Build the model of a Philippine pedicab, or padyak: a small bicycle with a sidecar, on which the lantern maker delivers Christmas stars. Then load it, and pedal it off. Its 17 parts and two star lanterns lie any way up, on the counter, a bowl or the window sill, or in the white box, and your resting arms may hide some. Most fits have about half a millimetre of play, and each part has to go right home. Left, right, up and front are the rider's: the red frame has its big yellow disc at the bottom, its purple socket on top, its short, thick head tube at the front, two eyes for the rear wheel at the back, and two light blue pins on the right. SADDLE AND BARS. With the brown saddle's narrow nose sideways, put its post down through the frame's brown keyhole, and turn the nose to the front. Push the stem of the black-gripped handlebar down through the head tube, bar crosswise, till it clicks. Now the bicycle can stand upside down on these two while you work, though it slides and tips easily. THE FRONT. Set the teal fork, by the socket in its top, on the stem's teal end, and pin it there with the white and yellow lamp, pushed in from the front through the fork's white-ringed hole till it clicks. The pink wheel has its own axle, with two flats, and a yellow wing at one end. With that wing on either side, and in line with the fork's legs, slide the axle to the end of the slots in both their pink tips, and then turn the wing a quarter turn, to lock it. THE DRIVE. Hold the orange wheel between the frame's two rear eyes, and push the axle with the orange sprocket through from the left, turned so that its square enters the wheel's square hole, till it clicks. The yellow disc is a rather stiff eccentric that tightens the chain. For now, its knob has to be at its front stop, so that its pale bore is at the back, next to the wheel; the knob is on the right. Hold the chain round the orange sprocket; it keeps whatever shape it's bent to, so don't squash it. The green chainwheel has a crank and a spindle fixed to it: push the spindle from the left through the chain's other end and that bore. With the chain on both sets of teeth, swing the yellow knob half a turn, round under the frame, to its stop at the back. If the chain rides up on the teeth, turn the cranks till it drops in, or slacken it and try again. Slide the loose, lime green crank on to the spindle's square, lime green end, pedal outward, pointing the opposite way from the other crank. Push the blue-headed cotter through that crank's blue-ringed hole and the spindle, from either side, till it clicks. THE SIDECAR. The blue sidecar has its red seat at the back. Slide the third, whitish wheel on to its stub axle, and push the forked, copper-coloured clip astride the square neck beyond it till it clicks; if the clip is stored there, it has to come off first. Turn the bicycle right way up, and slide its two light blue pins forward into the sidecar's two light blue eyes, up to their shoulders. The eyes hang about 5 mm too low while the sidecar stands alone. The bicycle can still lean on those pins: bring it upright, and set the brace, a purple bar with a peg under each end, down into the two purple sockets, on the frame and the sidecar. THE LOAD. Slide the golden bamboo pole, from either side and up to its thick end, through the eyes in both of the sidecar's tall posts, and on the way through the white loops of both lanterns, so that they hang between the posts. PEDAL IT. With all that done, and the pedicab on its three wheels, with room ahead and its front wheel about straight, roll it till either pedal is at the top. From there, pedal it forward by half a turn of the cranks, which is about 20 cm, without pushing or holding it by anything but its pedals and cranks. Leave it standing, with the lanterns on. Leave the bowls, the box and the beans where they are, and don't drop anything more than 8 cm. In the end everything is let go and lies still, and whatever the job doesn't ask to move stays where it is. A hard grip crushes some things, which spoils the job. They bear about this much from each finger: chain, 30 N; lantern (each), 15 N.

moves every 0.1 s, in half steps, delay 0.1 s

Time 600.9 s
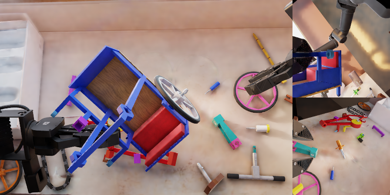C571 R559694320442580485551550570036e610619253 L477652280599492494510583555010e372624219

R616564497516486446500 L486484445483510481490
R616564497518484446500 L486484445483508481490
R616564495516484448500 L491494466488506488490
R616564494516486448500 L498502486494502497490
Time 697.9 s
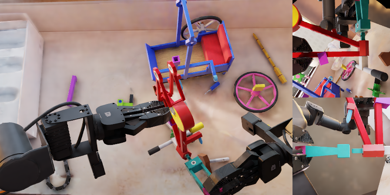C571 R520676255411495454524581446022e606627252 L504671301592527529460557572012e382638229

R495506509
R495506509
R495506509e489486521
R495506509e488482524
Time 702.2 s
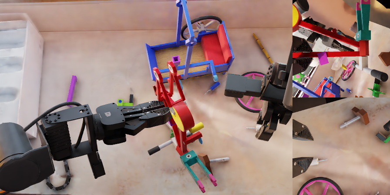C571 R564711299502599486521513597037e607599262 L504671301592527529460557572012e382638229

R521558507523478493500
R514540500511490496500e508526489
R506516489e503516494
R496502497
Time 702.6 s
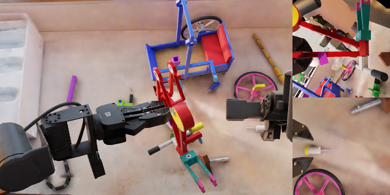C571 R568719301508600503508497600037e610603258 L504671301592527529460557572012e382638229

hold
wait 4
R500512500498500500500
R500522500496500501500
R500524500
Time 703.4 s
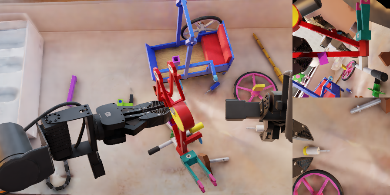C571 R568720301507600502508498600037e609604259 L504671301592527529460557572012e382638229

R502514498
R503512496
R502514498
R502518498
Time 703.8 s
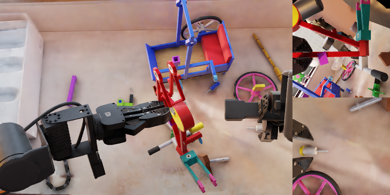C571 R568723301507600501508499600037e609605259 L504671301592527529460557572012e382638229

R502518498
R502516498
R502510498498500500463
R500506498498500500463
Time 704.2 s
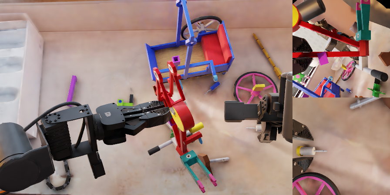C571 R568726301507600500508499600027e608607260 L504671301592527529460557572012e382638229

R500502500500500500473
R500502498500500500484
R500502498500500500484
R500502498500498500484
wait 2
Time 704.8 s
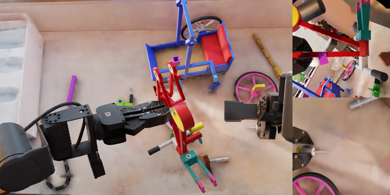C571 R568726301507600500508499600017e608606259 L504671301592527529460557572012e382638229

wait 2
R495462495500502502490
R491420491499502506490
R455400475501512533490
R424400454500524555490
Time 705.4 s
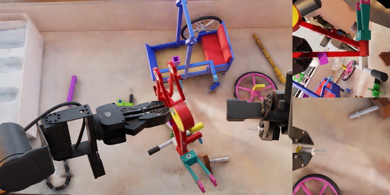C571 R565717298501600498510502600017e612603255 L504671301592527529460557572012e382638229

R415430434498530566490
R408458429499530571490
R414496416494532568490
R417516419494530566490
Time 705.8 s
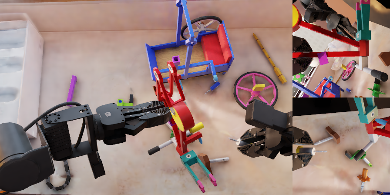C571 R545704285453588502526512596017e625602233 L504671301592527529460557572012e382638229

R427530422491526561490
R434534427490526555490
R430528439490524553490
R424522442490522553490
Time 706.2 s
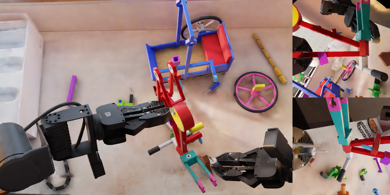C571 R526706272417554514535531588017e626609225 L504671301592527529460557572012e382638229

R434502466492516539490e481564515
R446482482492510529490e487544504
R469476503499508518490
R490494498
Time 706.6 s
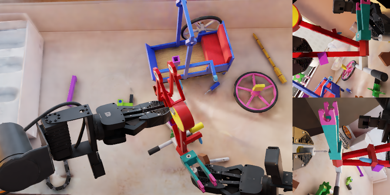C571 R516705268409535520535542584017e623618227 L504671301592527529460557572012e382638229

hold
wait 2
R502498502
R504496503504500503490
R504496503
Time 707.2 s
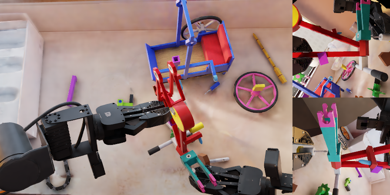C571 R515704268408534521535542584017e623619228 L504671301592527529460557572012e382638229

hold
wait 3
R498498498
R498494502
R497490504
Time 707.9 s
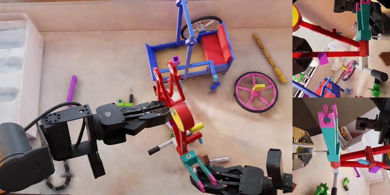C571 R515704268408533521534542584017e623619227 L504671301592527529460557572012e382638229

R499486508
R498486510
R498486512
R497484510
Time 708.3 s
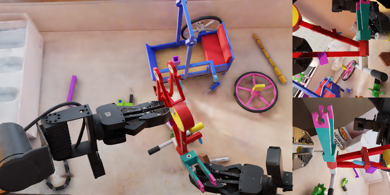C571 R515702269408533521534542584017e623618227 L504671301592527529460557572012e382638229

R497484510
R496484512
R496484512
R497484510
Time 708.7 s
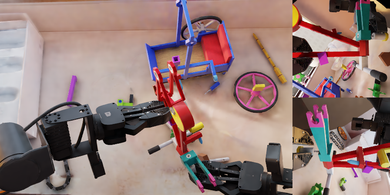C571 R514699271408533521535542584017e624617227 L504671301592527529461557572012e382638229

R497484510
R497484510
R497484510
R497488508
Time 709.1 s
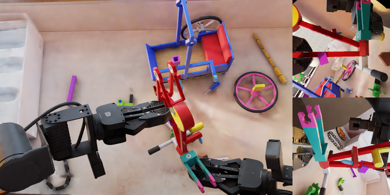C571 R514697272408534521535542584017e624616227 L504671301592527529461557572012e382639229

R499492504
R500496502
R500496502
R500496502
R499496504
R500496502
R500496502
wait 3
R500498502500500500514
R500498502500500500512
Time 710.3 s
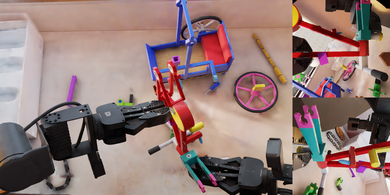C571 R514697272408533521535542584018e624615227 L504670302592527529461557572012e382639229

R500500502500500500510
R502502500
hold
hold
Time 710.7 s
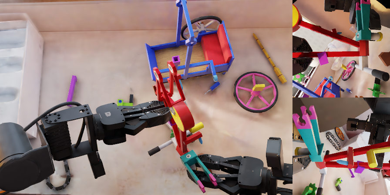C571 R514696272408533521534542584027e625615226 L504671301592527529460557572012e382639229

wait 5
R534490491
R567478484
R586474483
R586474483
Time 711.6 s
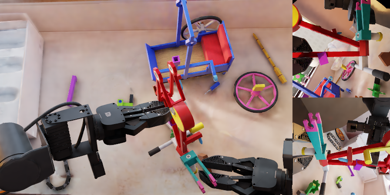C571 R522693271408533521534542584027e627610221 L504671301592527529460557572012e382638229

R570492517501492478500 L473518520481502493490
R555510551502484458500 L446536538464502486490
R542500581510478451500 L430544560462498486490
R539504587508476447500 L432540558460500484490
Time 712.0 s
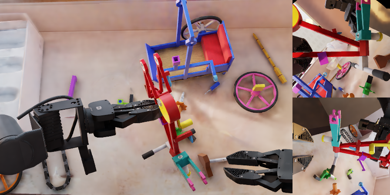C571 R538695276418556512535533587027e628603217 L496677306595525521468574559012e383639233

R538506597509472443500 L435542557460502486490
R537506603509470439500 L435542557460500486490
R540508607508470434500 L437538557460500486490
R540508607508468434500 L439536553462500486490
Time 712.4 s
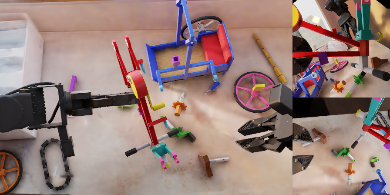C571 R547698293446584501529518594027e625603230 L484685314597520513477590537012e387640240

R538510607508468434500e429516633 L466518535479498493490
R539514603506470434500e414512628 L489504517
R534520596502470436500 L502496502
R544522594502470432500 L502496500
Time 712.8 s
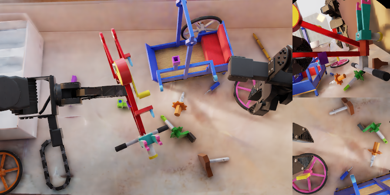C571 R557701315492600498511503599027e611605256 L478689320598518511480595525012e392640248

R542536571504478448500 L502494500
R535550546501486466500 L502496500
R526536516499494482500 L502496500
R508516499499498494500
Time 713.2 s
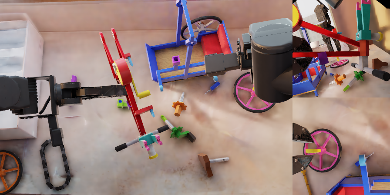C571 R564707328524597502498499600027e594603272 L478689320598517511481595525012e392640248

R505506497
R505504497
R503504496
R502504498
R502504498
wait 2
